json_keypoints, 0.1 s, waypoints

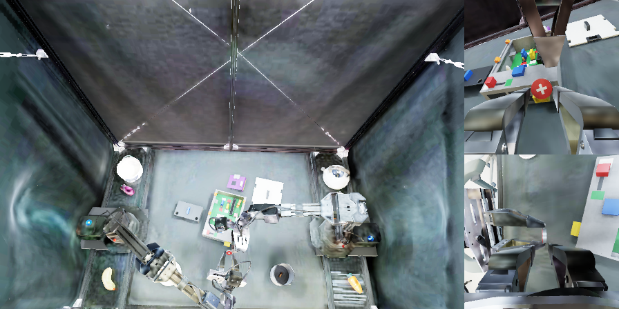R -84 -19 124, -47 30 -83, 86 -2 -50, 17. L -108 -1 93, 95 -8 -29, -17 -95 -28, 23. Camera -227 6 1251, 45 -1 -89, 2 -100 2
{"right": {"points": [-27.8, -56.0, 223.1, -100.5, -19.0, 133.1, -68.4, -19.9, 114.5]}, "left": {"points": [-222.6, 9.3, 127.7, -111.7, -20.9, 87.2, -104.7, 19.3, 98.9]}}

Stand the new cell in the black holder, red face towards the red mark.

{"right": {"points": [-27.5, -54.2, 226.5, -100.5, -15.7, 137.3, -67.2, -16.3, 118.0]}, "left": {"points": [-222.4, 9.7, 128.1, -110.5, -14.6, 89.7, -105.5, 12.5, 97.7]}}
